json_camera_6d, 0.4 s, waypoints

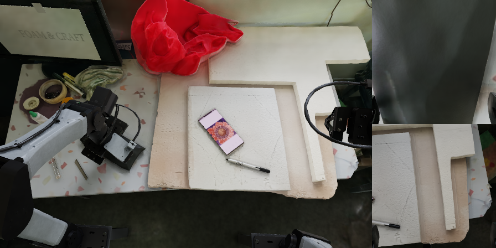R 357 0 538, 4 -10 99, 100 8 -3, 98. L -242 67 811, 0 37 93, -50 80 -32, 97. Camera 805, 0 -37 -93
{"right": {"position": [0.357, 0.000, 0.538], "rotation": [0.073, -0.992, -0.102, 0.997, 0.077, -0.030], "gripper": 0.098}, "left": {"position": [-0.242, 0.067, 0.811], "rotation": [0.864, 0.470, -0.182, -0.504, 0.803, -0.318], "gripper": 0.097}}

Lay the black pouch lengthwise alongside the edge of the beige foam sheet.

{"right": {"position": [0.357, 0.000, 0.538], "rotation": [0.073, -0.992, -0.102, 0.997, 0.077, -0.030], "gripper": 0.098}, "left": {"position": [-0.240, 0.047, 0.772], "rotation": [1.000, 0.005, -0.028, -0.013, 0.957, -0.289], "gripper": 0.098}}
